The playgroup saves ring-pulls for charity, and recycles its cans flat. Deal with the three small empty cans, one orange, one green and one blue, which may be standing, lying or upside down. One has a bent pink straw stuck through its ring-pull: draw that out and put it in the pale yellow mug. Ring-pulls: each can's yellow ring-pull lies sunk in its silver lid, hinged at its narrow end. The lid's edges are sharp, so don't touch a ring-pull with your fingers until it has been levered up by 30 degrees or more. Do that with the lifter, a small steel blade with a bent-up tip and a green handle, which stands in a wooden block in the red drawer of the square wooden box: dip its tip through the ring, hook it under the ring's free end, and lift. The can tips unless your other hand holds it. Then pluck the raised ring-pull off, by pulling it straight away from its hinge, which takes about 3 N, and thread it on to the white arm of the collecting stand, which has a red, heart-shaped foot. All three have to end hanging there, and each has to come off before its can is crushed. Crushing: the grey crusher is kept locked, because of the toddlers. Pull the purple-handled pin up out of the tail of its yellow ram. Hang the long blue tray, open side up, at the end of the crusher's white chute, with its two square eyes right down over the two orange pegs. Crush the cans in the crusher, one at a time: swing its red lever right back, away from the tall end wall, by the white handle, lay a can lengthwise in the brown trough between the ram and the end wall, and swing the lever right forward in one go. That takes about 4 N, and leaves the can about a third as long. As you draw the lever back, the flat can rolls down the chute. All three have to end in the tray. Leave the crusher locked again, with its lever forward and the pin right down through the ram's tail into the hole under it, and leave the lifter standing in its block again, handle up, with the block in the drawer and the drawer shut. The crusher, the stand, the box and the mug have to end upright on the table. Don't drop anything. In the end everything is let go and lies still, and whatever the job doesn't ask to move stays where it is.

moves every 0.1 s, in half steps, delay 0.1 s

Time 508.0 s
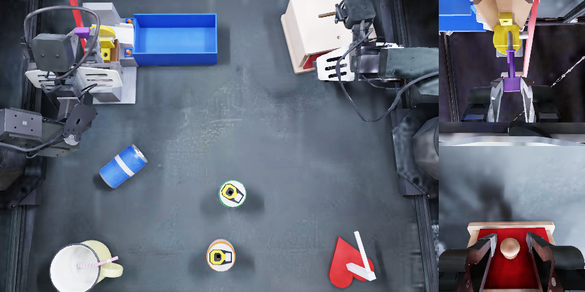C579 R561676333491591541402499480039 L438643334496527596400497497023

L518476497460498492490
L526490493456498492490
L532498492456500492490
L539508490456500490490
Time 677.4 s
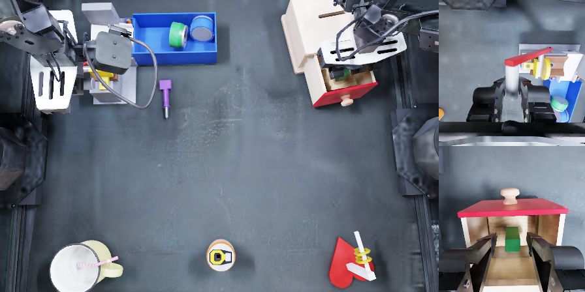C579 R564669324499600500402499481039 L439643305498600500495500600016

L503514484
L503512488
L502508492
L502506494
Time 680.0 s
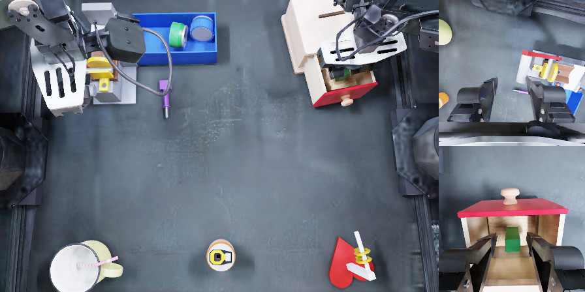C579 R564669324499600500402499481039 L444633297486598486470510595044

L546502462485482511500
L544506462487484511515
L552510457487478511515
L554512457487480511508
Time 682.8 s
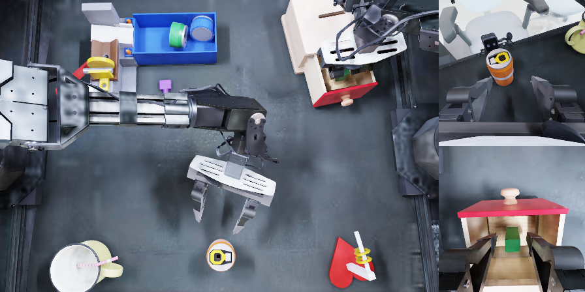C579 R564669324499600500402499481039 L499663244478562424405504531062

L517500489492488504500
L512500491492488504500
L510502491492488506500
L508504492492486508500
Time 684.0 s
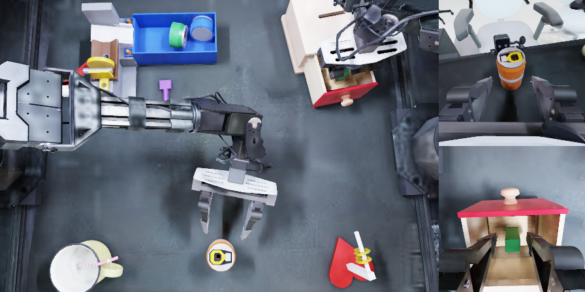C579 R564669324499600500402499481039 L503667240485554417402499517062

L504490504
L502490502
L502490500
L502492500
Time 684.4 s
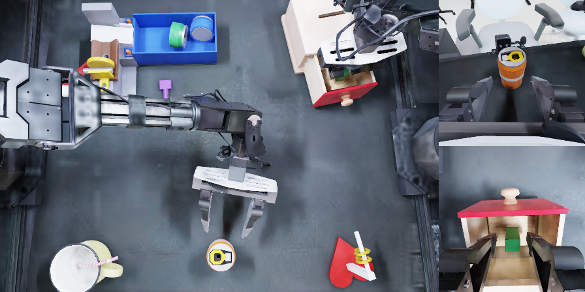C579 R564669324499600500402499481039 L503667241486553417401499516062

L502492500
L502494502
L500496500
hold
hold
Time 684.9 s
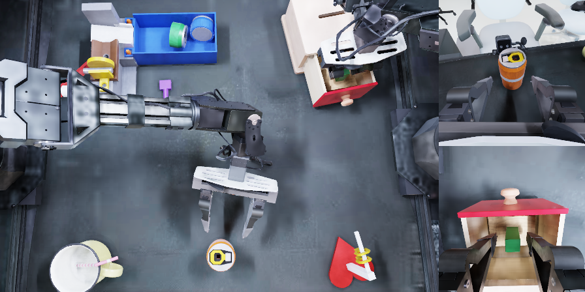C579 R564669324499600500402499481039 L503666241486553417401499516062

hold
hold
L497508486
L495520474
L494524460
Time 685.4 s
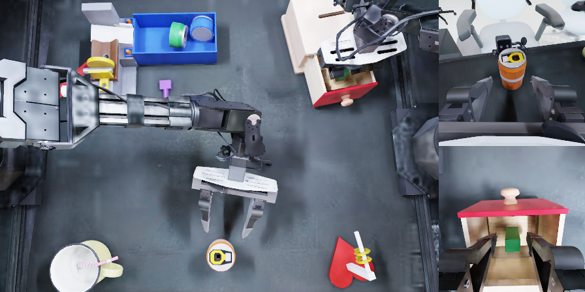C579 R564669324499600500402499481039 L503667241487554417401499515062

L490526451
L488524453
L492520466
L491520472
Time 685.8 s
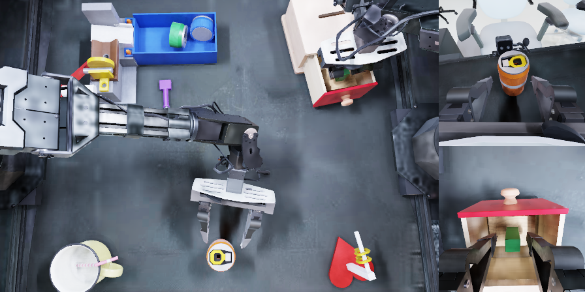C579 R564669324499600500402499481039 L503670235487554417401500515062

L491520474
L491522476
L491522474
L489522471498506502500
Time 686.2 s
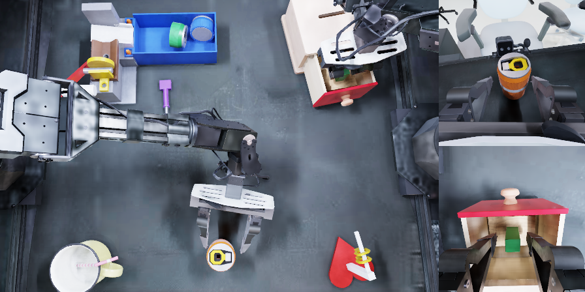C579 R564669324499600500402499481039 L503671233488554417401500514062

L489524473498504504500
L491524478
L491524484
L489526487500504504500
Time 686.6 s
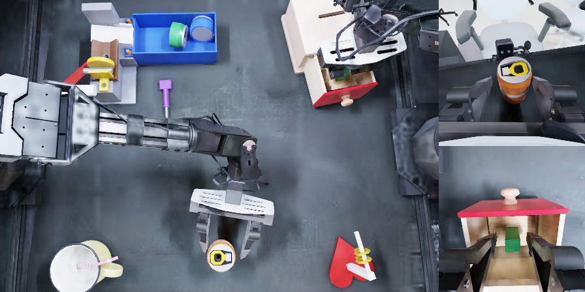C579 R564669324499600500402499481039 L502671231488553416401501515062

L491526490
L489526489500504506500
L489524487500504506500
L493518490
L496510494
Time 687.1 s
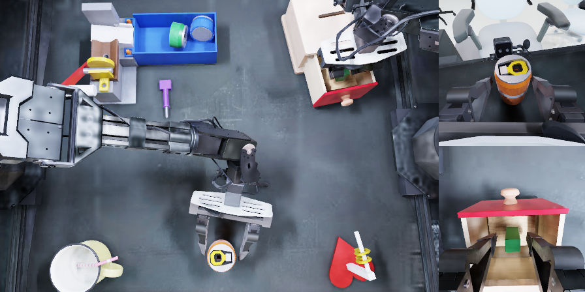C579 R564669324499600500402499481039 L501673229486553416401499516062

L498504498
hold
hold
hold
R500500500500500500460 L502500502500500498460
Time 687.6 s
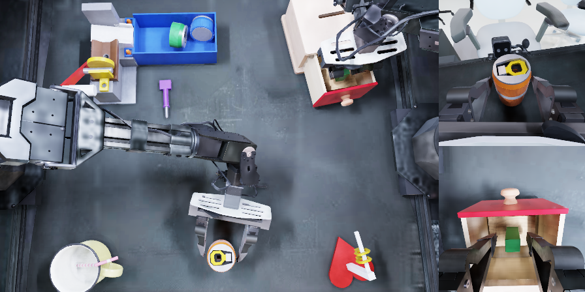C579 R564669324499600500402499481039 L501674229485553416401499516062

R500500500500500500460 L502500502500500500460
R500500500500500500475 L502500500500500500460
R500500500500500500483 L502500500500500500460
R500500498500500500483 L502500500500500500460
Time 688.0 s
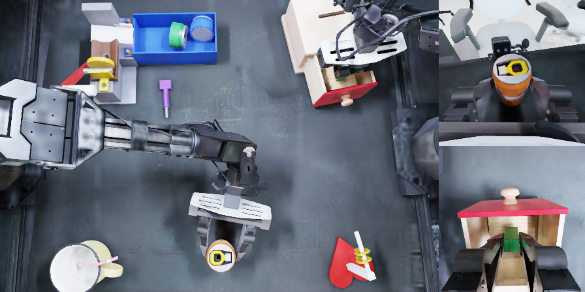C579 R563669324499600500402499481017 L501674229485553416401499517053

R500500500500500500483
R500490500 L502482500
R500482500504500502490 L502466500
R502470500506500506490 L512450509504494496490
R500462500508500508490 L523432515508488492490
R504460498506500506490 L540432536515480489490
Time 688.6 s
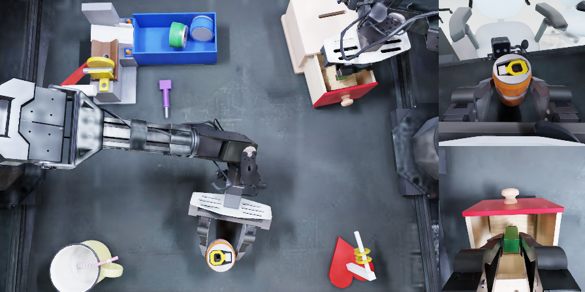C579 R564665324496600502402496482017 L502671230486555418401497515053

R504460498506500506490 L551444557517472487490
R502470498506500506490 L545456554513476489490
R500468500 L543458564511474489490
R500466500502502502490 L540458572511472489490
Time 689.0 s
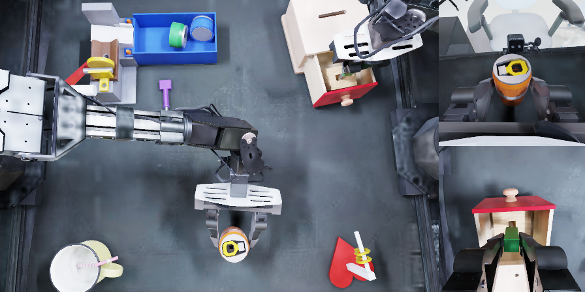C579 R564660323493600504402494482017 L508667236498561421400500503053

R498462502500504502490 L538458574513472489490
R494468504498512502490 L532462582510470493490
R494474504496518502490 L528464584510470493490
R492478504494522502490 L528462587510470493490
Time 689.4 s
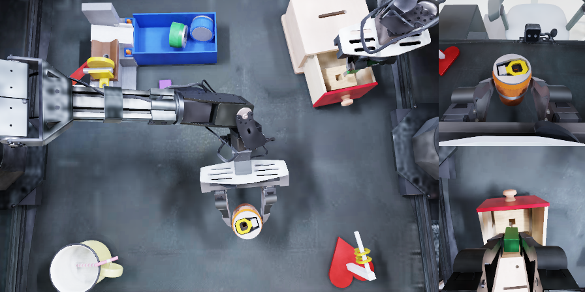C579 R565655322493600503401494487017 L514663249513567427401504486053

R490480505494526502490 L523462591510470493490
R486480507492528502490 L519462591510470493490
R486482509492528502490 L515460593508470492490
R490488507494520502490 L511466565506480494490
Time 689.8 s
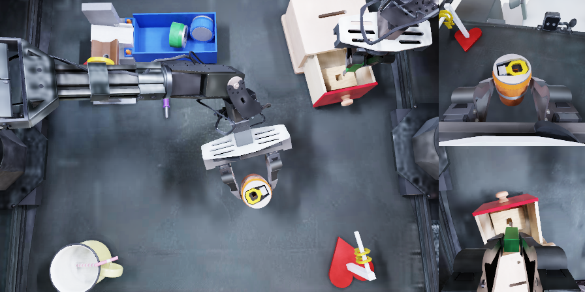C579 R563652322493600500400493502017 L518661262525570433404508472053

R488486507494520502490 L507468564506480494490
R482480509494524502490 L504468570506476494490
R478478509492528502490 L506462586508472492490
R486484507494518500490 L505468568506478494490
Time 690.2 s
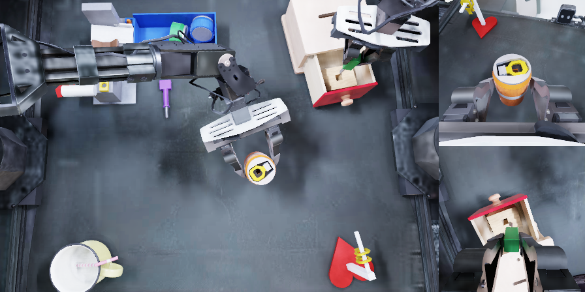C579 R560649323492600497402492518017 L520659274535573441409511460053

R484482507494518500490 L499470568506478494490
R478476509494522500490 L496468572506476496490
R474472509492526502490 L496464588508472494490
R482480507494518502490 L497470568506480494490
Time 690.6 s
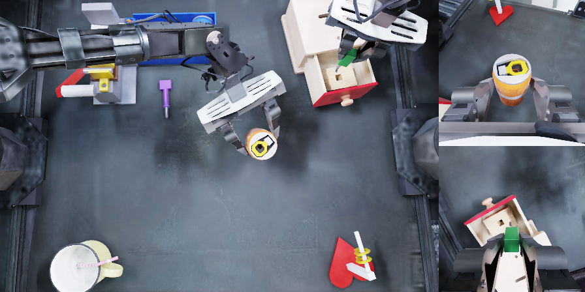C579 R557647323491599494405493529017 L520657284541574447414513450053

R478478507494518502490 L494470570506478494490
R474474509494524500490 L490468572506476496490
R468468506492526502490 L488466587508472494490
R478478505494516500490 L491468568506478494490
